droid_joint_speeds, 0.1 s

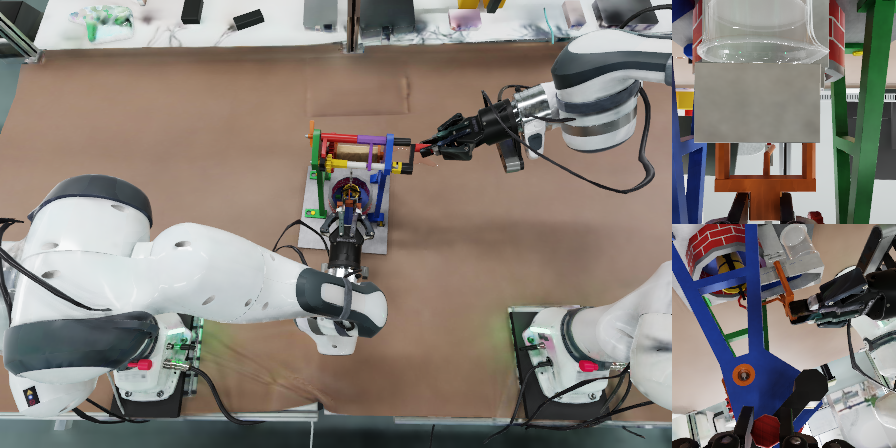R joints 59 -15 -33 -144 73 130 80, 377 -152 302, -8 88 -47, -94 9 33, 18. L joints -68 29 -17 -128 102 93 23, 309 14 157, 99 -9 -11, 9 100 -1, 20. Camera -10 28 930, 33 2 -94, 0 -100 -3

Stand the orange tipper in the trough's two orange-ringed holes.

[0.00, 0.00, 0.00, 0.00, 0.00, 0.00, 0.00, 1.00, -0.02, 0.01, 0.02, 0.01, 0.00, -0.02, -0.03, 0.59]
